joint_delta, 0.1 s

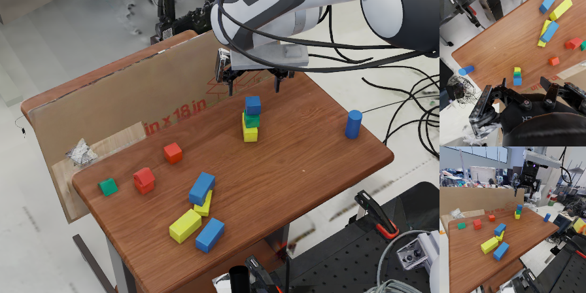R joints -5 29 1 -111 2 141 20, 621 -42 153, 0 2 -100, 43 90 2, 89. Camera -157 516 1095, 56 -34 -76, -53 -85 0

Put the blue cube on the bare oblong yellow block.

R502556489551487506506500
